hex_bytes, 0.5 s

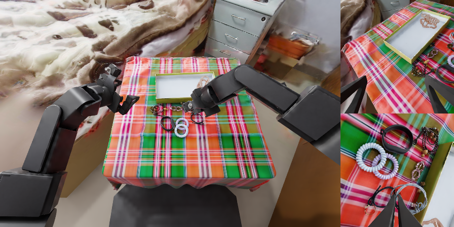R 91 501 305, -40 91 10, -41 -28 87, 4. L -150 424 341, 50 55 67, 74 13 -66, 90. Base. Camera 568, 0 86 50, 100 0 0

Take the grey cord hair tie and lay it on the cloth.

90A90877568A8673D0FFE93FA0389C5198F9B462F8800800800
